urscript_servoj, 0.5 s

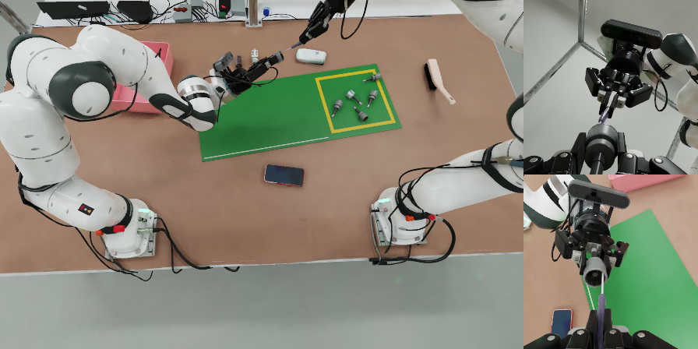R joints 24 -5 4 -110 36 110 -59, 437 -132 428, -13 54 -83, 95 -17 -26, 10. L joints -30 28 -12 -125 -142 82 127, 421 -48 366, 13 -83 54, -82 21 53, 32. Camera -174 26 1018, 31 -2 -95, -4 -100 1
servoj([0.4247, -0.0815, 0.0678, -1.9180, 0.6236, 1.9232, -1.0239]) # right
rq_move(227) # right
servoj([-0.5160, 0.4956, -0.2158, -2.1863, -2.4701, 1.4346, 2.2247]) # left
rq_move(162) # left

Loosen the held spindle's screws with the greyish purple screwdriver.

servoj([0.4248, -0.0858, 0.0651, -1.9199, 0.6227, 1.9199, -1.0206]) # right
rq_move(254) # right
servoj([-0.5170, 0.4967, -0.2102, -2.1851, -2.4702, 1.4352, 2.2263]) # left
rq_move(254) # left
